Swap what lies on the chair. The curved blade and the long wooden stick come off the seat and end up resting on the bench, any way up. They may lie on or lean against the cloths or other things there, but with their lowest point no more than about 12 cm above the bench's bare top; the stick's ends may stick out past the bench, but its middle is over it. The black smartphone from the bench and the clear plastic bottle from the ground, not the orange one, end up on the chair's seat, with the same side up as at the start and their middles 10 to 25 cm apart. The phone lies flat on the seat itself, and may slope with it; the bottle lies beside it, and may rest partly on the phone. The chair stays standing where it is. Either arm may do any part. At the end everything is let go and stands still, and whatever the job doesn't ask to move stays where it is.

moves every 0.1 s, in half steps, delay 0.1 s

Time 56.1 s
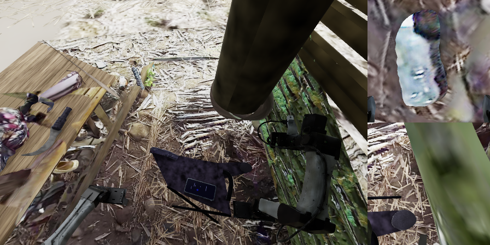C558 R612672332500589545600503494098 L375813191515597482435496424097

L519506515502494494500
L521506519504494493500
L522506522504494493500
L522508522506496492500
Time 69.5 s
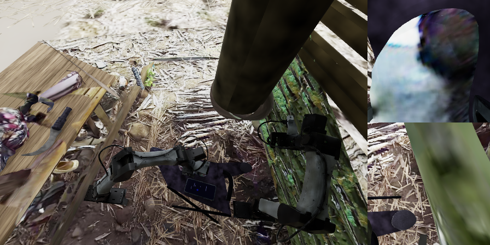C558 R612672332500589545600503494098 L517736319530595506471515406080

L491508496
L497502498
hold
L503494502
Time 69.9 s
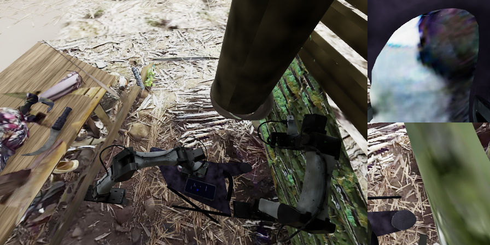C558 R612672332500589545600503494098 L515738319526596505470513406080

L505492503
L506492502
L508492503
L506494502
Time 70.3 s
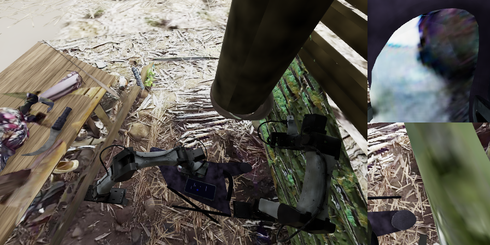C558 R612672332500589545600503494098 L515738319526596505470513406080

L504496501
hold
L502500501501500498516
L502500501501500498516
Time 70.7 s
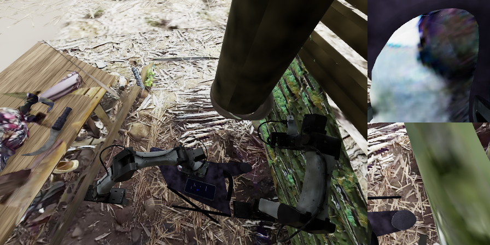C558 R612672332500589545600503494098 L516737319527596505470513406080

L502500501501500498515
hold
hold
hold
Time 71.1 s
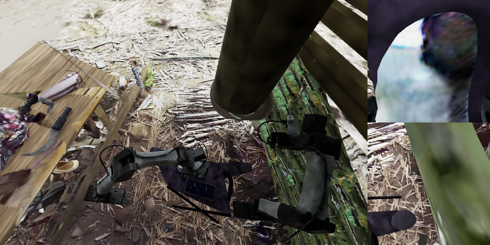C558 R612672332500589545600503494098 L516737319527596505470514406095

L497478501
L493458500
L488430499498498499500
L484402502
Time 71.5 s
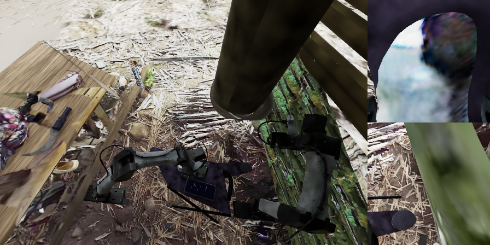C558 R612672332500589545600503494098 L516737319526596505470513406095

L473384501494498494500
L462370503492496490500
L437370508484494487500
L419374513479492484500
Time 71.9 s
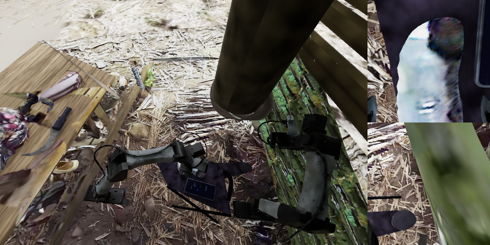C558 R612672332500589545600503494098 L513724319529596503471512405095

L406386512475492483500
L397402506472492484500
L413424497474496488500
L427440490476498489500
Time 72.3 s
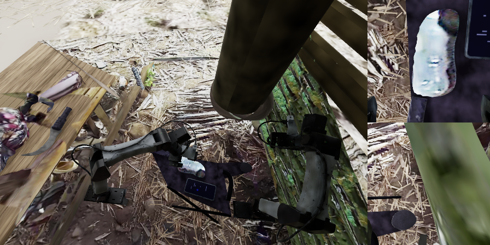C558 R612672332500589545600503494098 L501706324539592497479505402095

L453464483483502493500
L470482480488504497500
L483490482493504500500
L486492486494502501500
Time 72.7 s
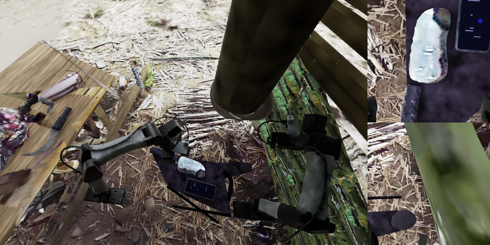C558 R612672332500589545600503494098 L495701324543590491480500402095

L486492488
L488490489
L489490491
L492492494
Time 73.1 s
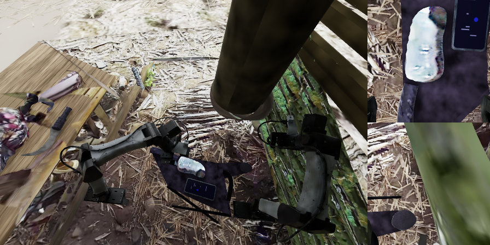C558 R612672332500589545600503494098 L494701323542590489480498402095

L495494497
hold
hold
hold
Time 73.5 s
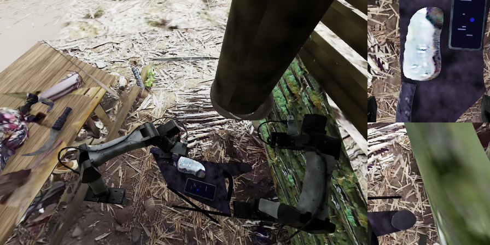C558 R612672332500589545600503494098 L493700322542590489479497402095

hold
hold
hold
hold
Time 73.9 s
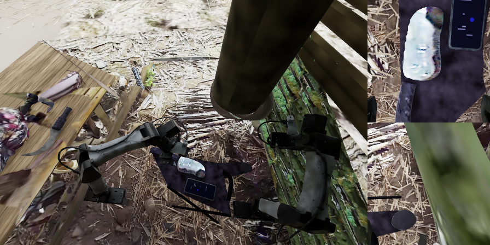C558 R612672332500589545600503494098 L493700322542590489479497402095

hold
hold
hold
hold
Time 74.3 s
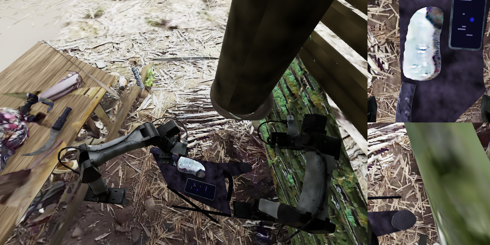C558 R612672332500589545600503494098 L493700322542590489479497402095

hold
hold
hold
hold
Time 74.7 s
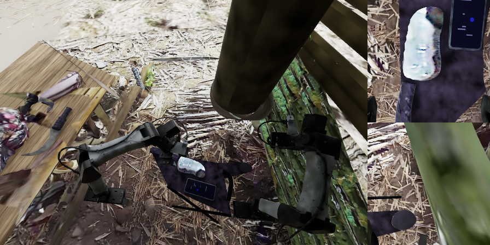C558 R612672332500589545600503494098 L493700322542590489479497402095

hold
hold
hold
hold
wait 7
done
